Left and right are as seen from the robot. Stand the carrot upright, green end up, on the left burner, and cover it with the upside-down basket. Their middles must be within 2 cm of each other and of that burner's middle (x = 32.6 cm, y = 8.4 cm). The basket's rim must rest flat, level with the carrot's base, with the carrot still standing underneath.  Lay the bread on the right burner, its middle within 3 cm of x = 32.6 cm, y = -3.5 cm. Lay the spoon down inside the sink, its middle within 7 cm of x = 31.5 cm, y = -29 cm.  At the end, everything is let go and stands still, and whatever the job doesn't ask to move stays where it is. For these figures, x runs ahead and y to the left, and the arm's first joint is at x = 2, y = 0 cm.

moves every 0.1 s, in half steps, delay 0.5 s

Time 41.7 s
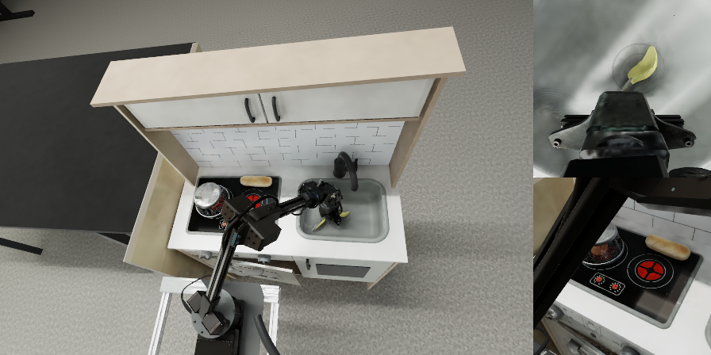C560 R506704318499600498440501580025

hold
hold
hold
hold
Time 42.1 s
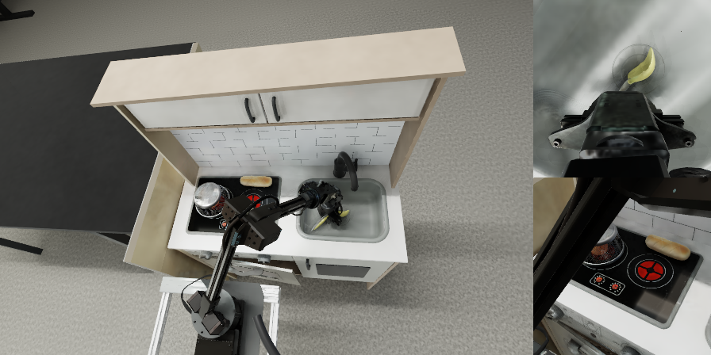C560 R506705318499600499440501580027

R496462503502508501500
R491426505502516501500
R466406515504526500508
R442400528507532499508
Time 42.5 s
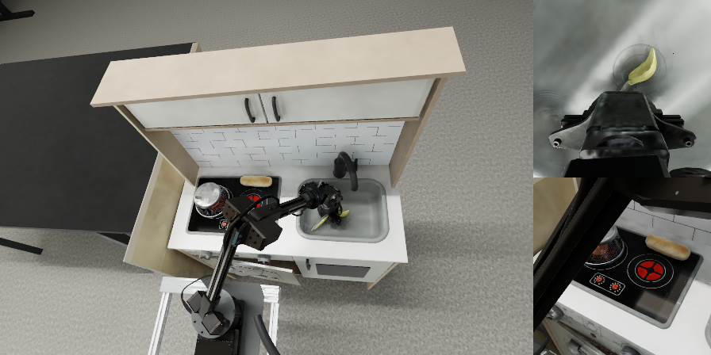C560 R506706319499600499440500580027

R431428529504526502512
R425452531501518503509
R427462527501516503505
R453472515502510501500
R449476518502510501508
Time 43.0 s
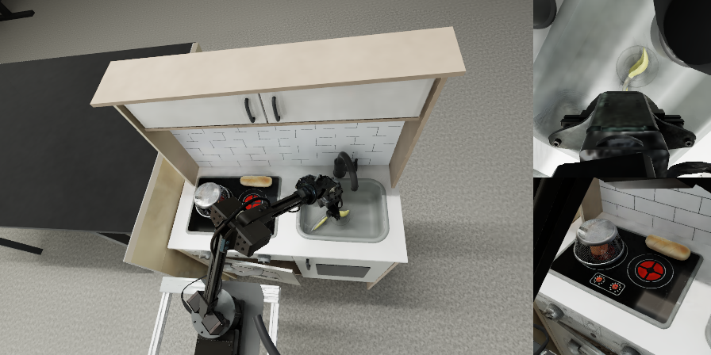C560 R504690321502600504457497590034

R437478521501516503508
R425474526501514503500
R445480518499508502500
R446486516499510502505
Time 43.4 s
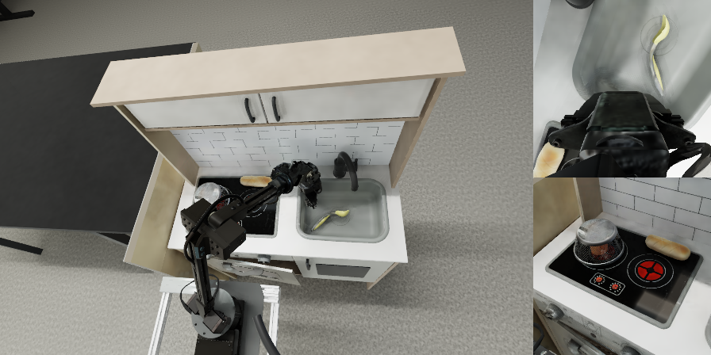C560 R492683328502600506466495594042

R437488521501516503505
R425486526501516503500
R444488520500508500500
R450494516500510500500
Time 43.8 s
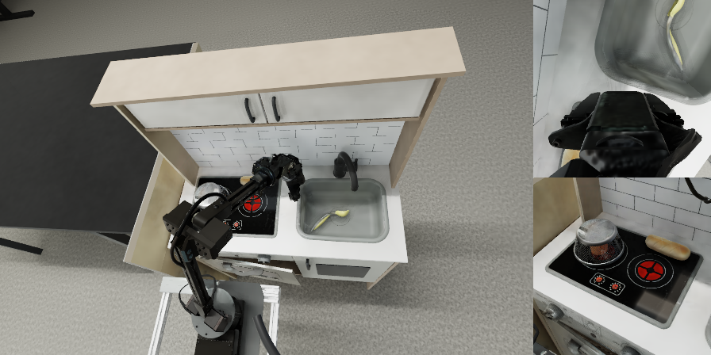C560 R481679333502600508476493597049

R449496518502518501500
R450498516502514501500
R454498513500508500500
R466498510500506500500
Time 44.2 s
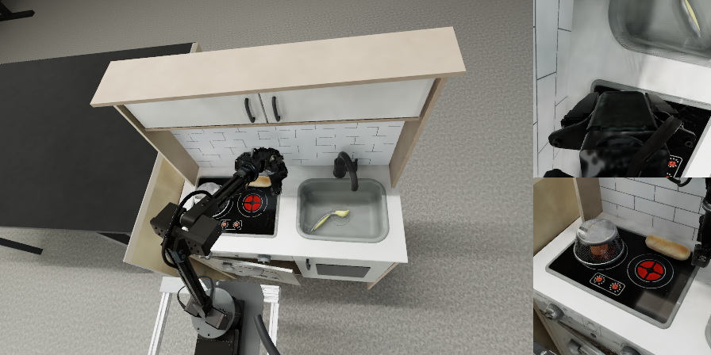C560 R469678338501600509488491599053

R476502508501510498500
R481508507501512498500
R484510506501508498500
R485508504501508498500
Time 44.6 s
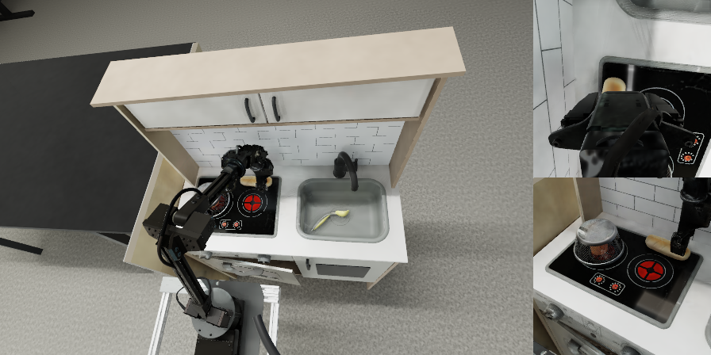C560 R461678341500600509501491600053

R485510504501508498500
R485512504501506498500
R486512502498506499500
R490508497
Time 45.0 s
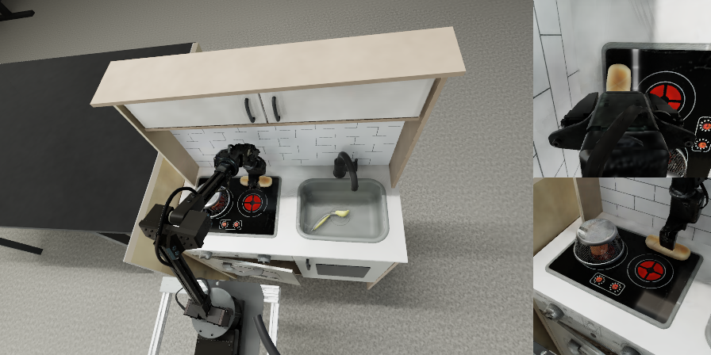C560 R457678343500599511510489599053

R493506497
R497504496
R497502496
R495502496
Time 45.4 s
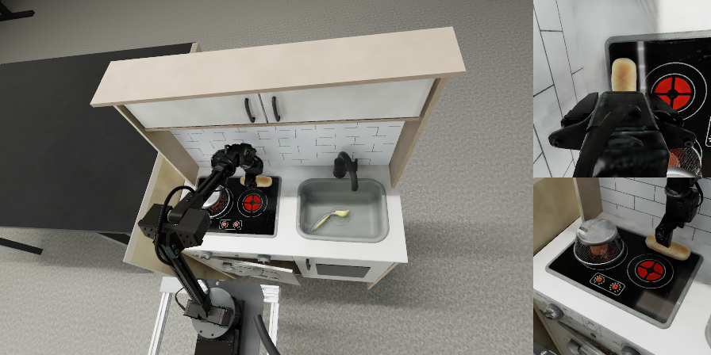C560 R455680345501599513517487598053

R497502496
R497504496
hold
hold
hold
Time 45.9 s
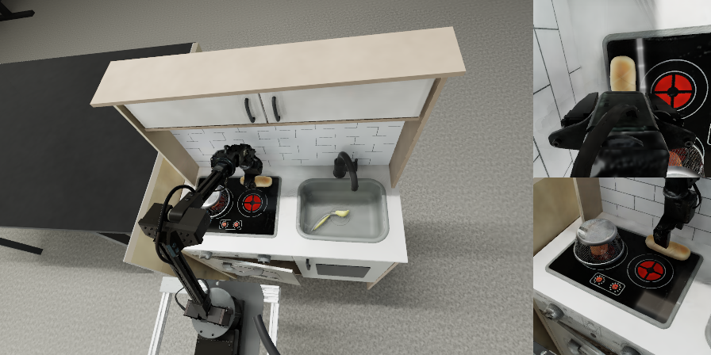C560 R455680345501599513517487598053

hold
R498522504
R499542506
R501536503
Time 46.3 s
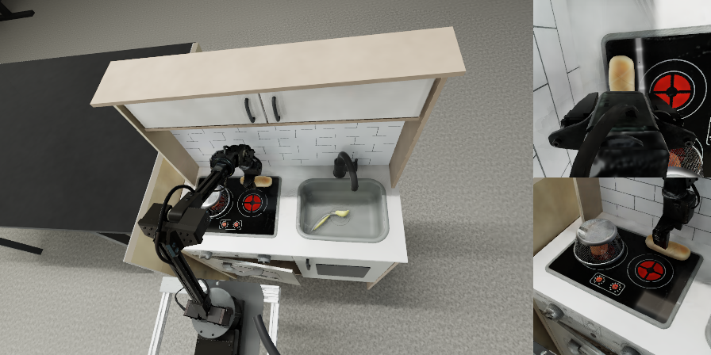C560 R455680344502599512516488598053

R500526500
R501522503
R499516502500500500461
R498506499500500500461
R500500500500500500474
R500500500500500500485
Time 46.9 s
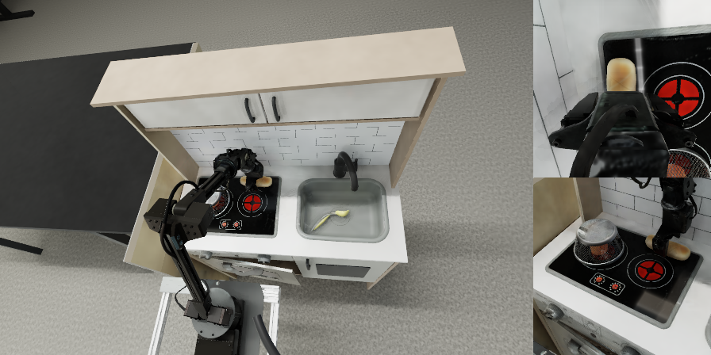C560 R455686345502599512516488598053

R500500500500500500486
R500500500500500500486
R498482481
R494464462
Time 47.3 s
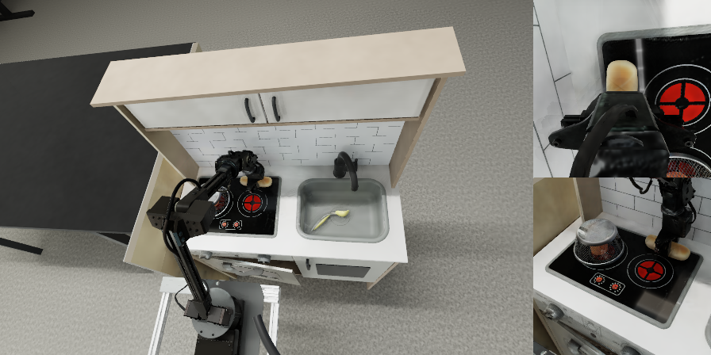C560 R455689345502599512516488598029

R497474470
R501482494
R503492499
R503492499
R503492499
R504492500
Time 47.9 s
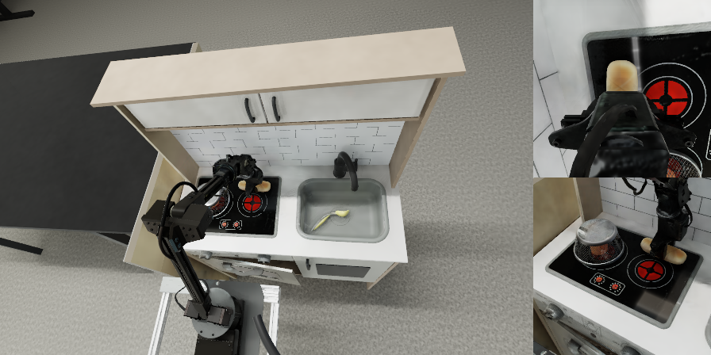C560 R454686341502599511516489598029

R502494501
hold
hold
hold
hold
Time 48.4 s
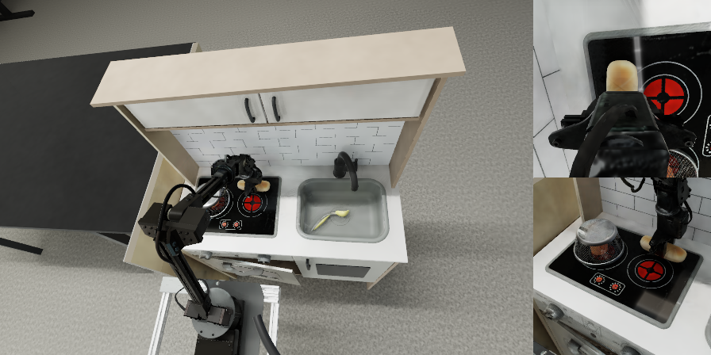C560 R454686341502599512516488598029

hold
R497502479
R496504463
R494506457
R495504469
R496502476
R498502481
R499502488
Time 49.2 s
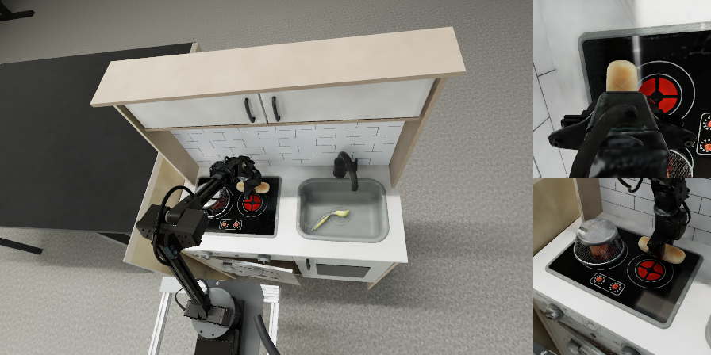C560 R453686336502599510516490598029

R499508493
R500512496
R499514493
R499516493
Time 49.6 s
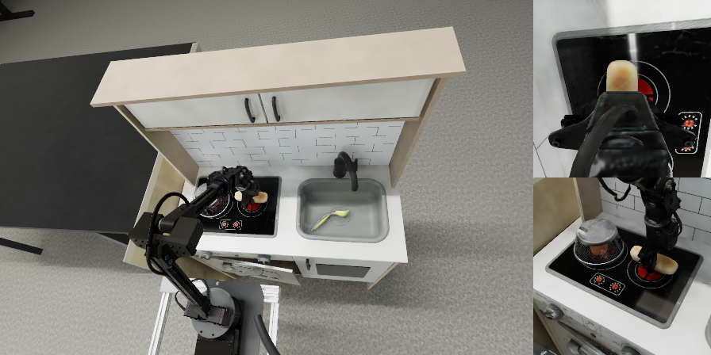C560 R452686331502599510516490598029

R501514494
R500510496499500502522
R499508497499502502522
R501508498499502502515
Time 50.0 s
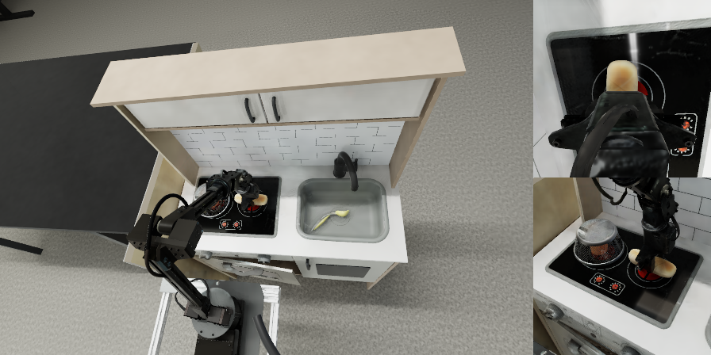C560 R452687330503599511516489598029

R501508498
R501506498
R501506498
R501506498
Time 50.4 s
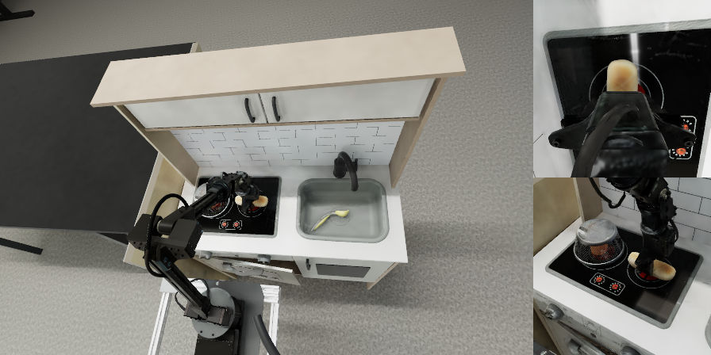C560 R452688329503599512515488598047

R501506498
R499504497
hold
hold
hold
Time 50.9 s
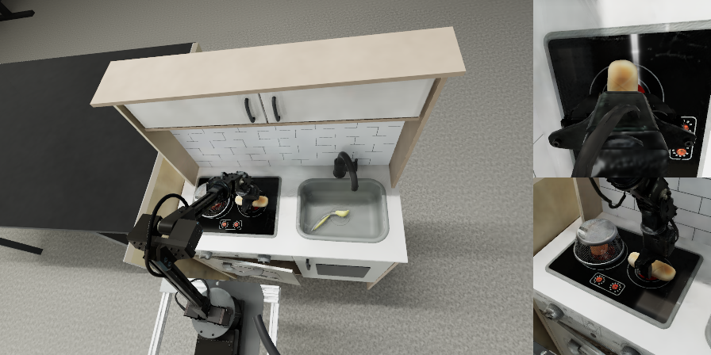C560 R452688330503599512515488598049

R499472497
R499444497
R508430488
R518422482
R530428465
R536436453
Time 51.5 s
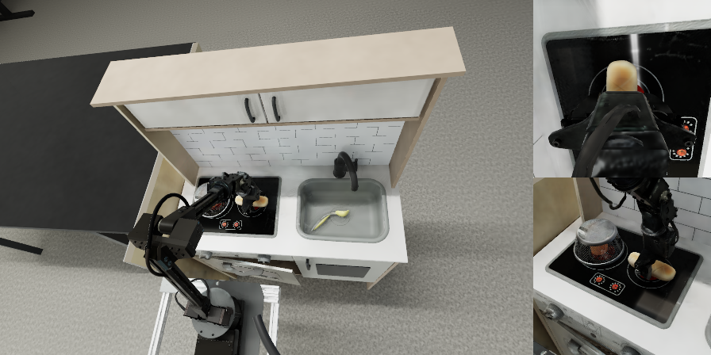C560 R452688329502599511516488598049

R524462469
R508484488
R499494497
R497494496
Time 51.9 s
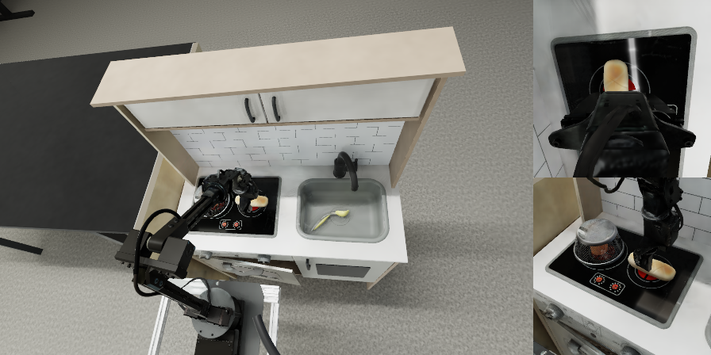C560 R455675325502599512516488598049

R497494496
R497496496
R499496497
hold
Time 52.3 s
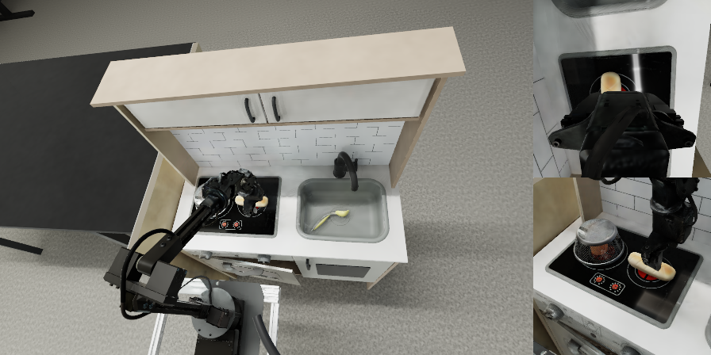C560 R458671321502599513517487598049

hold
hold
hold
hold
hold
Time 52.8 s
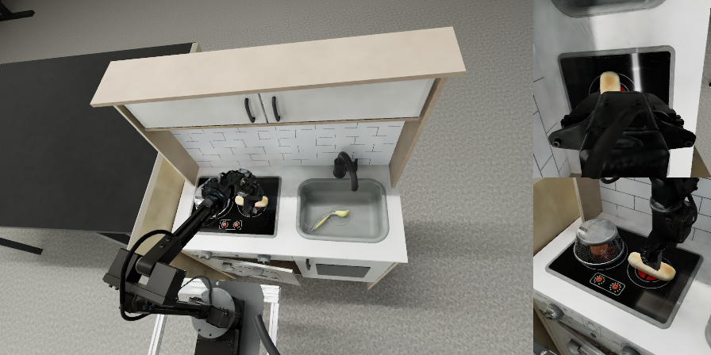C560 R458670321502599512517487598049

hold
hold
hold
hold
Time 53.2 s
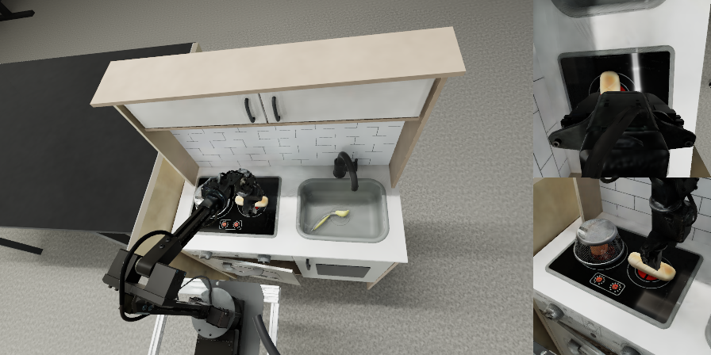C560 R458670321502599512517487598049

hold
hold
hold
hold
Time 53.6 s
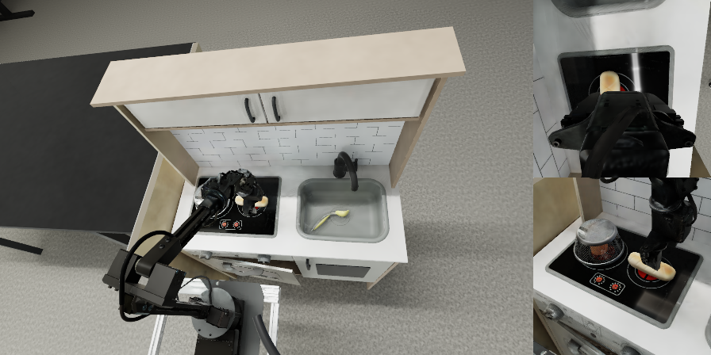C560 R458670321502599512517487598049

done
